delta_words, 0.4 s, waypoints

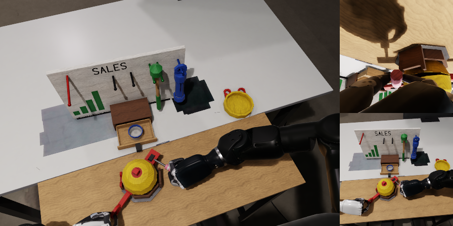R 4 795 265, -52 80 31, -52 -1 -86, 14, tips -31 90 169, -32 130 175, -32 98 117, -52 101 114, -69 103 109. L -159 808 142, 41 54 73, 87 -1 -49, 7, tips -7 95 171, -7 128 182, 6 98 122, 25 101 123, 44 103 122. Camera 862, 0 87 50, 100 0 0

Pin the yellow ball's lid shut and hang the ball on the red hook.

R down 10 tipleft 1 close 14i500500500 L left 1 down 1 away 1 tipaway 0 close 7t500500500i500499500
